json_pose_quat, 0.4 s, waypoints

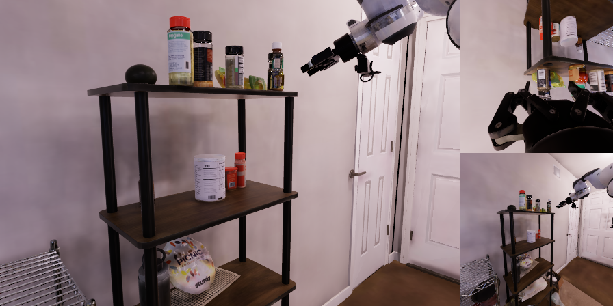R 721 -302 412, 82 34 -46, -39 92 0, 87. Camera 119 540 293, 75 -64 -15, -65 -76 -1
{"arm": {"position": [0.721, -0.302, 0.412], "rotation": [0.510, -0.168, 0.837, 0.104], "gripper": 0.087}}

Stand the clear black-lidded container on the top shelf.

{"done": true}
